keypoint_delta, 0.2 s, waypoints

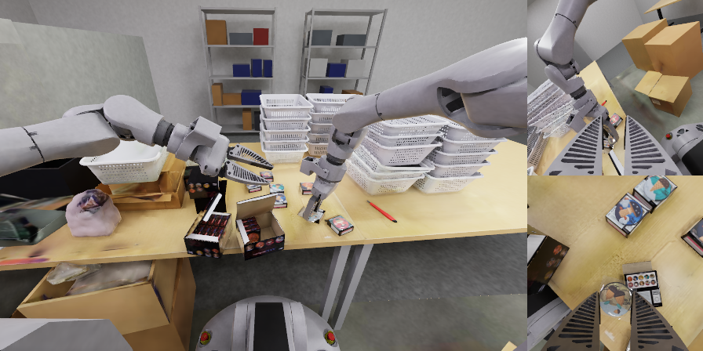R 180 523 611, -16 98 12, 66 1 75, 53. L 7 277 475, 89 45 7, -20 53 -82, 36. Base. Camera 581, 0 51 86, 100 -1 0

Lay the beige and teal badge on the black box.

R509501518503500508501500497 L500500500501497503499502496
